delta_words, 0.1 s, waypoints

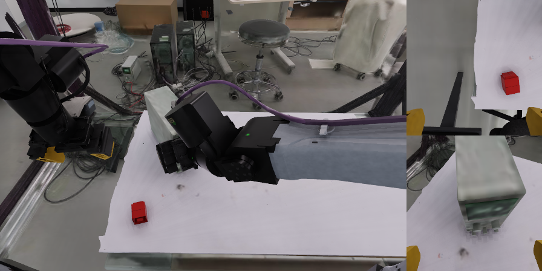R -32 380 357, -33 60 73, 90 -2 43, 92. L -248 365 313, 4 98 17, 100 -5 6, 81. Camera 552, 0 70 71, 100 0 0

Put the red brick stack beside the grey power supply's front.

R right 4 up 27 away 34 tipaway 1 ccw 4 tipleft 2 open 1 L right 32 down 43 near 13 tipnear 7 ccw 6 tipleft 1 close 1
